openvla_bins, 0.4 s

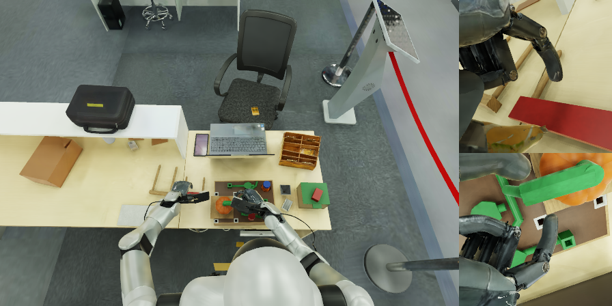R 35 240 1159, -70 38 60, -17 -91 38, 38, tips 26 106 128, 18 150 137, 2 107 74, -20 110 78, -39 109 74. L -206 217 1286, 11 52 85, 13 84 -53, 46, tips 55 -106 119, 61 -158 129, 28 -105 68, 7 -114 72, -12 -119 68. Camera 1291, -1 -46 -89

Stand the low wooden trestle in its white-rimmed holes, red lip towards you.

128 128 128 128 128 128 118 128 128 128 128 128 128 128 128 128 128 128 128 128 128 128 128 130 133 137 122 156 136 128 128 128 128 128 128 128 128 128 128 128 128 128 128 128
